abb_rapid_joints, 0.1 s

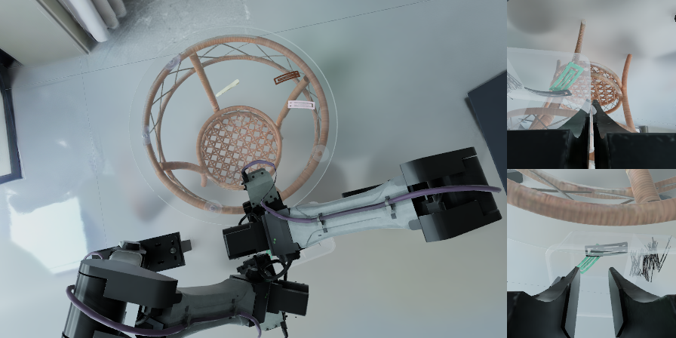R joints 91 101 58 -43 16 82, 5 -11 14, 27 6 -96, 16 -99 -1, 31. L joints -113 106 48 -26 -4 61, -71 30 -32, 2 -13 -99, -11 98 -13, 2. Camera 9 27 784, 18 -4 -98, -23 -97 0
T_ROB_R: MoveAbsJ [91.4,101.4,57.7,-43.2,15.8,82.0], vmax, fine, tool0;
T_ROB_R: g_MoveTo 31.2;
T_ROB_L: MoveAbsJ [-112.6,105.6,48.5,-26.5,-4.0,60.9], vmax, fine, tool0;
T_ROB_L: g_MoveTo 1.9;

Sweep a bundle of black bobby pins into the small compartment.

T_ROB_R: MoveAbsJ [90.8,101.9,57.9,-44.8,15.7,83.5], vmax, fine, tool0;
T_ROB_R: g_MoveTo 30.7;
T_ROB_L: g_MoveTo 0.0;
